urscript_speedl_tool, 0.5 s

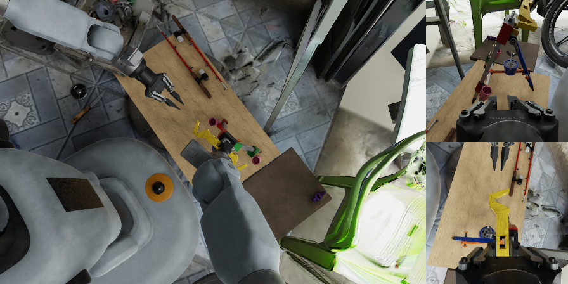R 22 970 195, 4 90 43, 63 -36 69, 22. L -103 1064 350, 65 62 -43, -55 0 -83, 19. Camera 1424, 0 98 21, 100 0 0

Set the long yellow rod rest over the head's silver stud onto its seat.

speedl(in_tool([0.000, 0.027, 0.003, -0.01, -0.02, 0.01]), a=5) # right
rq_move(255) # right
speedl(in_tool([0.000, 0.000, 0.000, 0.00, 0.00, 0.00]), a=5) # left
rq_move(205) # left
